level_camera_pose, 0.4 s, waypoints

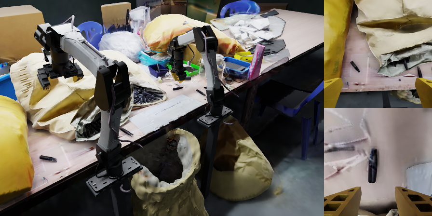R 104 663 1365, 1 100 -5, 48 -5 -88, 41. L -388 415 829, -30 87 38, 78 0 62, 94. Camera 736, 0 54 84, 100 0 0
R526666591501600495548495412041 L403604457470587538578500562094

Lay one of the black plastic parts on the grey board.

R525679592501600498538498407041
